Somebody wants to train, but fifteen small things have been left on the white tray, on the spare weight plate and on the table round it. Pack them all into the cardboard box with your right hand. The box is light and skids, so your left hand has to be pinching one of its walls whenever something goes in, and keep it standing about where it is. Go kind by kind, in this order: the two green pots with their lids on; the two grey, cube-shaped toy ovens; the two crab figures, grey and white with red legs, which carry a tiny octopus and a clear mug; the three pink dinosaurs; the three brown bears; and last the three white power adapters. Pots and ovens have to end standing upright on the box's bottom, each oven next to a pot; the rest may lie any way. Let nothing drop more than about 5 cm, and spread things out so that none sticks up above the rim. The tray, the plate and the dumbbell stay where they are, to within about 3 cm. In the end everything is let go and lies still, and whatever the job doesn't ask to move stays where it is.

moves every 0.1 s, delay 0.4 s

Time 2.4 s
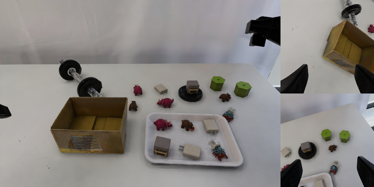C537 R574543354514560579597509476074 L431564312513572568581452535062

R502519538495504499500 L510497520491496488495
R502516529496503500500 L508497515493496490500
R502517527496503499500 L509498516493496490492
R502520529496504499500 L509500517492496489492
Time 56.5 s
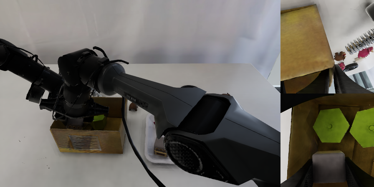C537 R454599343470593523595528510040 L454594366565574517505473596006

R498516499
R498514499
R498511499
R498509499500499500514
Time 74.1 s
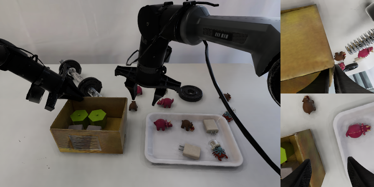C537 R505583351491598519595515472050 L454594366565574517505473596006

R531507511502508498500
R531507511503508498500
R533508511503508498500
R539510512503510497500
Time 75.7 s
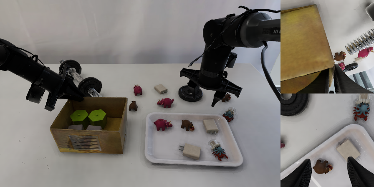C537 R551591361510598520580504440050 L454594366565574517505473596006

R529511509501507498500
R521509508501505498500
R517509507501504499500
R514508508501503499500
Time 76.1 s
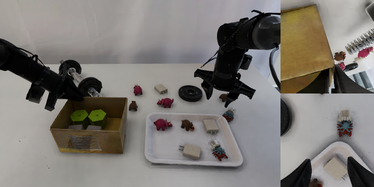C537 R562594363514597519575502433050 L454594366565574517505473596006

R512506508502503499500
R511505508502503499500
R510504508502502499500
R509505508
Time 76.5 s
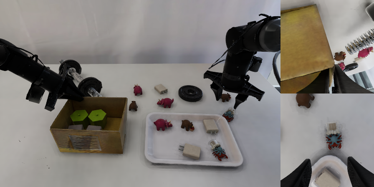C537 R570596364517597518570501429050 L454594366565574517505473596006

R509505508502502499500
R509505508502502499500
R506504507
R504503506
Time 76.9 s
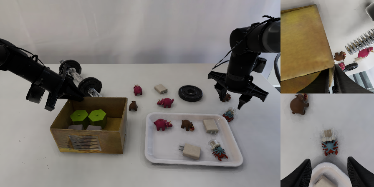C537 R573597365518597517569500427050 L454594366565574517505473596006

R501502506
R501502506
R501503506
R501503506
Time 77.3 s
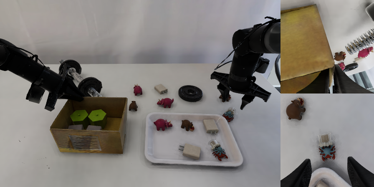C537 R575598365519597517568500426050 L454594366565574517505473596006

R500502505
R500501503
hold
hold
hold
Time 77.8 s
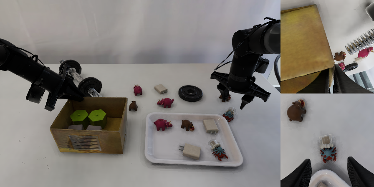C537 R576598367519596518568500426050 L454594366565574517505473596006

hold
R501509502501499498500
R503518503503497497500
R504527504503496496500
R503531503502496496500
R502530502501497497500
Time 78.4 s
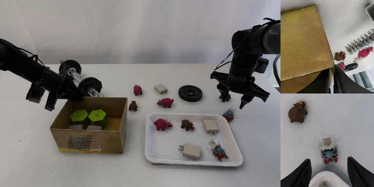C537 R576598367520596519567501426050 L454594366565574517505473596006

R500521500501498498500
R499516499
R499514499
R499514499
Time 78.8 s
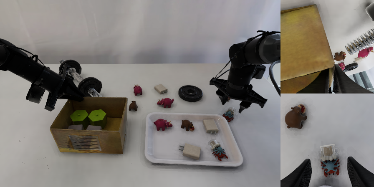C537 R578606369523594524570501428050 L454594366565574517505473596006

R499514498
R500512497
R499509496
R500506496
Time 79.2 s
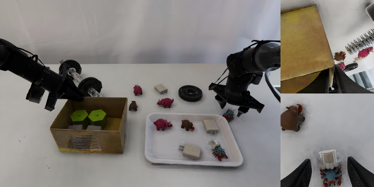C537 R578611371524594526570502429050 L454594366565574517505473596006

R499504496498499500495
R499504495498499500495
R500504495498500500492
R499503496499500500492
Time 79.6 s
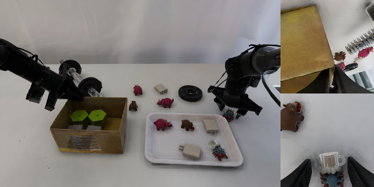C537 R578613371524594526571502429050 L454594366565574517505473596006

R499503496499500500492
R500502497499500500492
R499500499500500500492
R499500500500500500492
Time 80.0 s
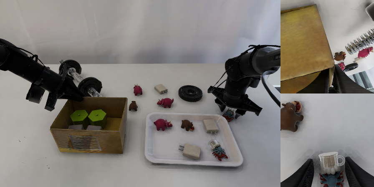C537 R578614371524594525571501429040 L454594366565574517505473596006

R499500500500500500495
R499500500500499500495
R500495500500500500506
R500491499
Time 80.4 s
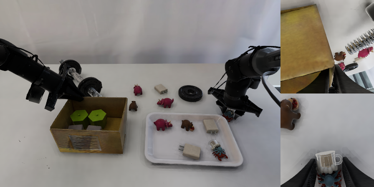C537 R579614370524594525571501429035 L454594366565574517505473596006

R500491499
R500492499
R500494499
R499495499
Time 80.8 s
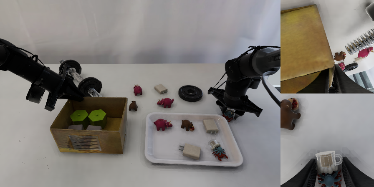C537 R579614370524594525571501429035 L454594366565574517505473596006

R499495499
R499495500
R499496500
R499498501
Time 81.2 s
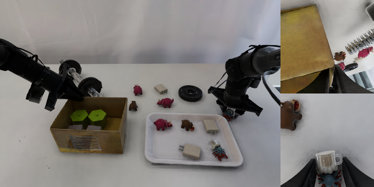C537 R578613370524594525571501429035 L454594366565574517505473596006

R499498502
R500499502
R500499502
hold
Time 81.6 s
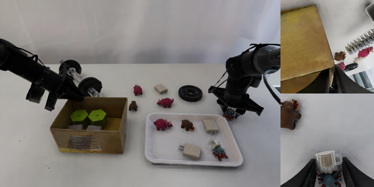C537 R579612370524594524570501429035 L454594366565574517505473596006

hold
hold
hold
R500488499500499500500
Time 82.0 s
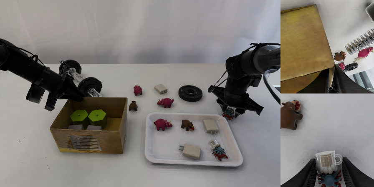C537 R578612370524594525571501429035 L454594366565574517505473596006

R499475498500498500500
R499455498501496500500
R500441499501494499500
R491437497501493499500
R482439494501492499500
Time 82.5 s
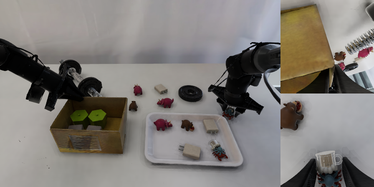C537 R578610370524594525571501430035 L454594366565574517505473596006

R470460491501492499500
R460479490501492499500
R456492490501493499500
R457499489500494499500
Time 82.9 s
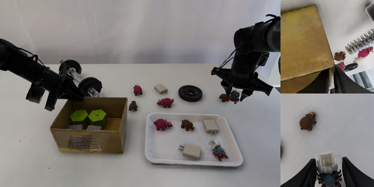C537 R577592370523593528575502434035 L454594366565574517505473596006

R460502488500496499500
R460503488500496499500
R476503491
R475503491500497498500
